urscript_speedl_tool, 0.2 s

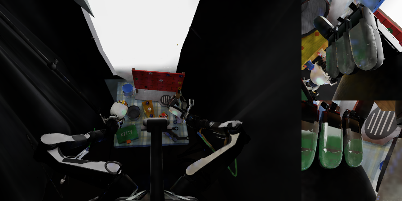R 173 969 540, 8 47 88, 99 3 -10, 29, tips 49 104 68, 59 57 79, 27 85 -5, 45 78 -12, 57 81 -32. L -188 981 410, 49 87 10, 24 -24 94, 29, tips 37 -100 73, 40 -48 80, 18 -76 6, 34 -76 -8, 48 -75 -21. Camera 1076, -1 88 47, 100 1 0

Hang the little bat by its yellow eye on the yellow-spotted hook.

speedl(in_tool([0.000, 0.000, 0.000, 0.00, 0.00, 0.00]), a=5) # right
rq_move(255) # right
set_thumb([0.000, 0.000, 0.000]) # right
set_index([0.000, 0.000, 0.000]) # right
set_middle([0.000, 0.000, 0.000]) # right
set_ring([0.000, 0.000, 0.000]) # right
set_little([0.000, 0.000, 0.000]) # right
speedl(in_tool([-0.014, -0.003, 0.026, 0.10, 0.20, 0.14]), a=5) # left
rq_move(186) # left
set_thumb([0.000, 0.000, 0.000]) # left
set_index([0.000, 0.000, 0.000]) # left
set_middle([0.000, 0.000, 0.000]) # left
set_ring([0.000, 0.000, 0.000]) # left
set_little([0.000, 0.000, 0.000]) # left
